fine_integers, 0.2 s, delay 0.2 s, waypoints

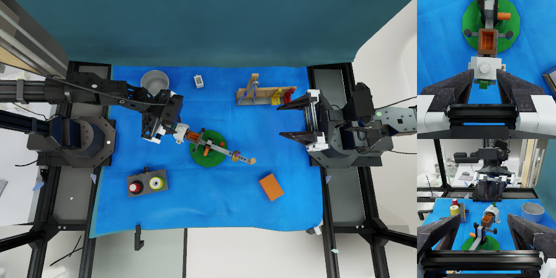R -5 -178 292, -1 100 -2, 100 1 0, 63. L 17 111 169, -14 -52 -84, -94 33 -4, 30. Camera -167 21 772, 23 -2 -97, 0 -100 2
-469,-17817,29243,-12114,-12286,-11912,6277,1688,11111,16899,15305,-21812,4954,3043

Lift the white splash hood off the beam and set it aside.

-469,-17815,29270,-12106,-12276,-11918,6277,1779,10506,17297,14934,-22234,4207,2974
